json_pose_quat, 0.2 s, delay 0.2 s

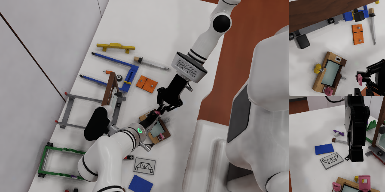R 260 -36 87, 30 71 -63, 92 -39 0, 6. L 267 17 140, -22 -58 -78, -28 -73 62, 14. Camera 227 260 949, 11 -36 -93, -96 -29 0
{"right": {"position": [0.260, -0.036, 0.087], "rotation": [0.237, -0.753, -0.500, -0.356], "gripper": 0.006}, "left": {"position": [0.267, 0.017, 0.140], "rotation": [0.323, 0.929, -0.169, -0.059], "gripper": 0.014}}

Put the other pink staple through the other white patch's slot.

{"right": {"position": [0.258, -0.031, 0.086], "rotation": [0.250, -0.740, -0.510, -0.361], "gripper": 0.000}}
